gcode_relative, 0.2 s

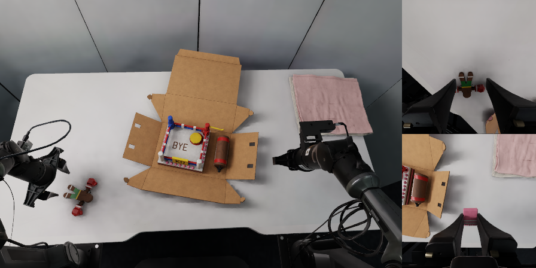R 244 -295 134, 26 0 -96, 4 -100 1, 27. L 216 384 65, 1 -10 -100, 94 -33 4, 63. Camera 6 3 859, 41 -5 -91, -4 -100 3

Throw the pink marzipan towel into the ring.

T1 G91 G1 X0.0 Y0.0 Z0.0 A0.0 B0.0 C0.0 S20.0
T2 G91 G1 X0.9 Y-0.7 Z0.5 A0.2 B-0.2 C-0.1 S63.7
